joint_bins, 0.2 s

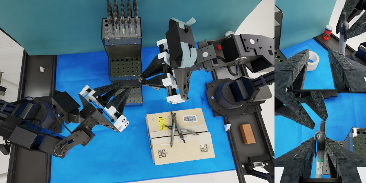R joints 3 -15 -1 -5 47 4, -7 -15 411, 0 85 -53, 100 0 0, 12. L joints -29 -8 20 91 71 -119, -13 42 385, 67 -74 -6, -69 -66 29, 25. Camera -146 18 779, 29 -3 -96, -11 -99 0

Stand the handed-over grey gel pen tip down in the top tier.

127 141 113 130 128 126 0 119 132 126 136 136 116 120
